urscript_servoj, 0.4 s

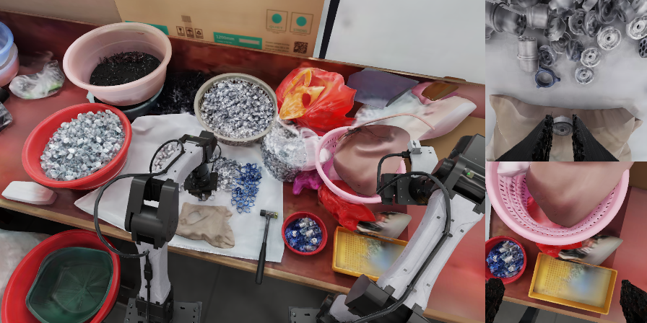R joints -36 85 109 -92 -15 -34, 261 -357 323, 45 0 -89, 2 -100 1, 94. L joints -12 118 91 -68 2 -14, 356 150 55, -11 -1 -99, 3 -100 1, 18. Camera -83 5 947, 55 2 -84, 5 -100 0
servoj([-0.6202, 1.4783, 1.9052, -1.6002, -0.2598, -0.5869]) # right
rq_move(1) # right
servoj([-0.2068, 2.0648, 1.5844, -1.1907, 0.0368, -0.2433]) # left
rq_move(206) # left

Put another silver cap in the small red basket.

rq_move(0) # right
servoj([-0.5392, 1.8891, 1.4908, -1.1058, 0.1168, -0.7611]) # left
rq_move(240) # left
